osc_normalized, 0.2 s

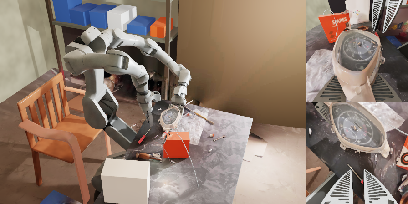R 358 -13 86, 13 11 -99, 70 -72 1, 33. L 464 143 26, 0 -82 -57, -100 6 -7, 68. Camera 877 -1404 1258, -28 78 -56, 94 34 0

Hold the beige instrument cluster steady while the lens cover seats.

[-0.043, -0.137, -0.023, 0.033, -0.002, 0.322, 0.42, 0.000, 0.000, 0.000, 0.000, 0.000, 0.000, -0.07]
